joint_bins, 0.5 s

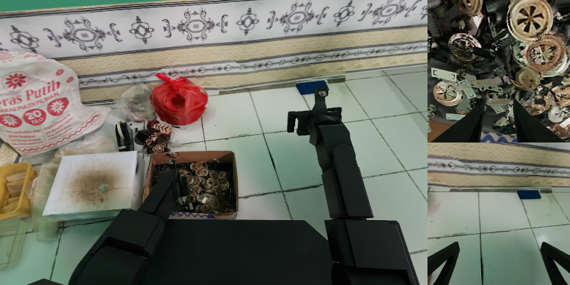R joints -6 9 -1 -90 0 1 39, 611 -277 352, 85 -10 -52, -1 -99 17, 99. L joints 9 -1 -14 48 17 18 -55, 432 168 56, 1 -1 -100, 18 -98 1, 35. Torso joints 294. Base. Camera 218 25 835, 50 0 -86, 1 -100 1

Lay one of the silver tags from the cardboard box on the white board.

128 128 128 128 128 128 128 253 132 129 129 118 130 125 135 91 128 128 128 128
